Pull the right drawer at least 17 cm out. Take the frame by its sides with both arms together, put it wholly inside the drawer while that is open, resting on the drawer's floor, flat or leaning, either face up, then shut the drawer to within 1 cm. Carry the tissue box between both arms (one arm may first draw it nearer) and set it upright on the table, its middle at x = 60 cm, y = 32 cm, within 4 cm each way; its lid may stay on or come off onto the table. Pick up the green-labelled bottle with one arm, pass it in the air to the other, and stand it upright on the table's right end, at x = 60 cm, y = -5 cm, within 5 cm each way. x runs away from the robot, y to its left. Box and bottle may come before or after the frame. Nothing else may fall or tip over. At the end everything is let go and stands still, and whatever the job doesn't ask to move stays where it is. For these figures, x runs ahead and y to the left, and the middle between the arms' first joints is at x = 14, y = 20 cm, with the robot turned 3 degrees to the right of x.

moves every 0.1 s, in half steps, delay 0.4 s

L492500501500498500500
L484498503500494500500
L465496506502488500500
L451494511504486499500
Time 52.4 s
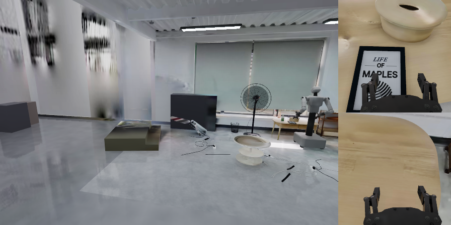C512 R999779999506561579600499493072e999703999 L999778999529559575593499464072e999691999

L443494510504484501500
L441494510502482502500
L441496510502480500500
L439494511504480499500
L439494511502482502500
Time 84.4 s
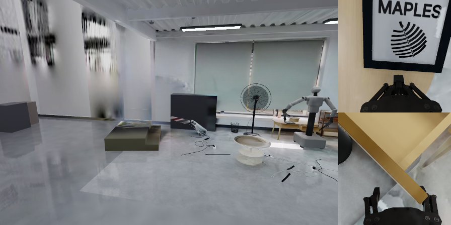C512 R999829999468582547582499557073e999697999 L999801999518598499496500400000e999682999

R491500495 L487498496500508500500
R491500495 L489498496
R491500495 L492498499
R491500495 L496500499
R491500495
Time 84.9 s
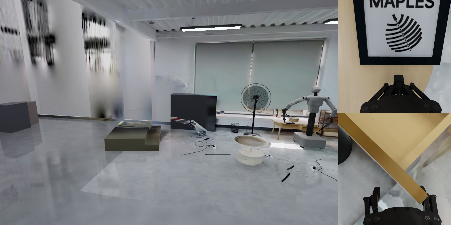C512 R999829999468582547582499557073e999697999 L999801999518598499489501401000e999681999

R491500495
R491500495
R491500495
R491500495
R491500495
R491500495
R491500495
R503492493 L496502501500498500540
R514484489 L493504497500496500540
R529462491 L498508498500498500540
R538444495 L500512498498500500533
R531452505 L504510499500500500520
R516448509 L506510499500498500509
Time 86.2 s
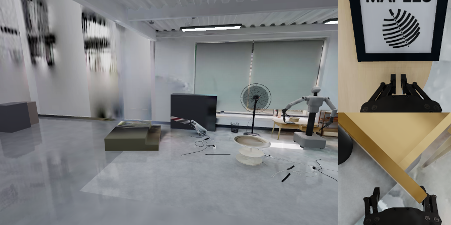C512 R999827999467582547582500558073e999695999 L999801999517598499489501401029e999681999

R509436515 L506510499
R509428517 L508512499
R499434527502496498500 L510512500
R492440534500492498500 L516512497
R482462548501488496500 L520508499
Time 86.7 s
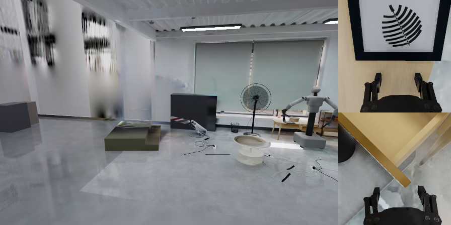C512 R999814999467582546582501558073e999686999 L999803999516599498490500401062e999682999

R477484553499486494500 L522506498
R470494558499484496500 L540504497500502498500
R470494562501484496500 L559502498500504498500
R472496562499484494500 L566502497500506498500
R470494562499482496500 L568502494500506498500
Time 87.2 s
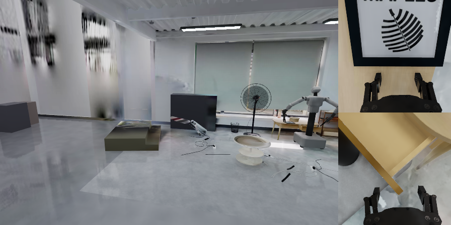C512 R999803999466584541577500564073e999679999 L999805999516599498490500400062e999684999

R468494562501482496500 L568500494500506498500
R470496560501484494500 L568500496
R468496560499484496500 L568500496500504498500
R468494562499484496500 L568500496500506498500
R470494562499484494500 L568500494499506496500
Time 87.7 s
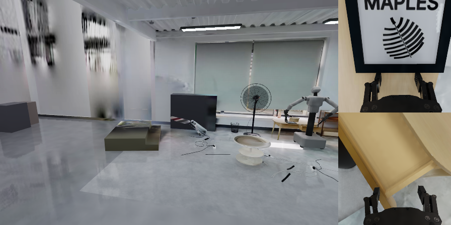C512 R999803999463587533565498576073e999686999 L999805999516599498486500401062e999686999

R470494560499484496500 L568500494
R470496562501484496500 L566500495500504498500
R472498560499484494500 L568500494500506498500
R470496558499484494500 L568498492
R472496560499484496500 L569498490500504498500
